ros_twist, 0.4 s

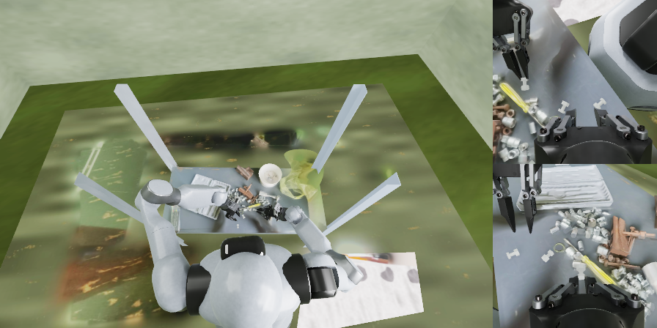R 403 -88 42, 37 63 -68, 86 -50 0, 11. L 358 36 75, -18 -28 -94, -79 61 -2, 29. Camera -5 -11 1400, 49 -3 -87, -9 -100 -2

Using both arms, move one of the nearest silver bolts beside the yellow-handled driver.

right_twist: {linear: {x: 0.005, y: -0.009, z: -0.042}, angular: {x: -0.01, y: -0.01, z: -0.16}}
right_gripper: {position: 0.027}
left_twist: {linear: {x: -0.025, y: 0.008, z: -0.017}, angular: {x: 0.04, y: -0.04, z: -0.56}}
left_gripper: {position: 0.030}
